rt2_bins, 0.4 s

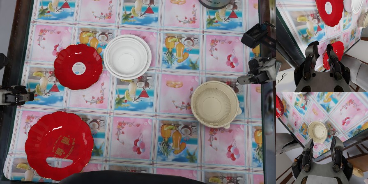R 475 -293 168, 5 52 -85, 67 -65 -36, 59. L 393 334 87, 26 -59 -76, -19 -80 57, 24. Camera 186 -11 1020, 25 2 -97, 7 -100 0

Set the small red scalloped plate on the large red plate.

0 128 128 128 128 128 128 127 169 118 117 122 130 179 204
